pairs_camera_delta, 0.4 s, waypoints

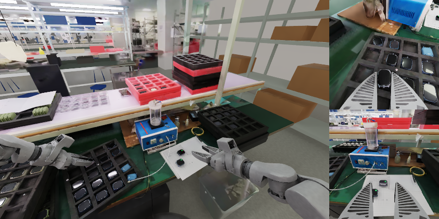R 175 207 670, -45 2 89, 86 -25 44, 61. L -416 278 714, 34 45 83, 82 29 -50, 34. Base. Camera 671, 0 -86 -51

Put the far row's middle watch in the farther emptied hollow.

R: position x=+0 y=+0 z=+0 grip=+1 | L: position x=+0 y=+4 z=+2 rotation rx=+0.2 ry=+0.0 rz=-0.3 grip=-3 | base forward=+0 left=+0 turn_left=+0.0
